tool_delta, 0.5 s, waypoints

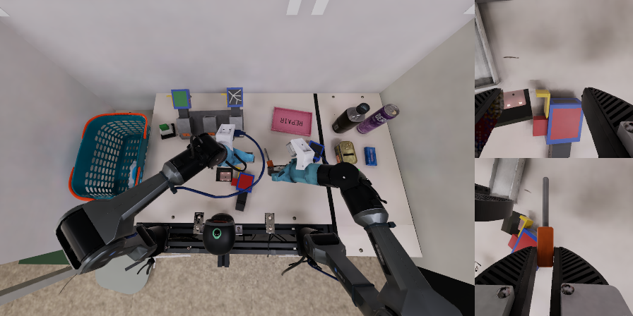R 122 575 125, -55 80 26, 83 47 30, 16. L -12 596 169, 25 95 19, 96 -22 -14, 79. Camera 698, -1 96 28, 100 1 0

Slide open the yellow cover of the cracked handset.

R540462599522507531484 L628492474484532500501
